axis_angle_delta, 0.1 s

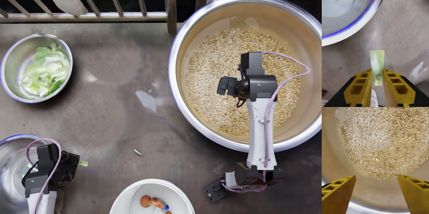R 304 -480 246, 20 -11 -97, -67 -74 -6, 89. L 377 188 157, 21 -7 -98, 70 -68 20, 19. Camera 192 -170 1083, 23 -5 -97, -47 -88 -7

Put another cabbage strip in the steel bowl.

right gripper: 9.0
left position: 1.1 5.8 2.8; rotation: -0.08 -0.44 0.90 8.2; gripper: 1.5
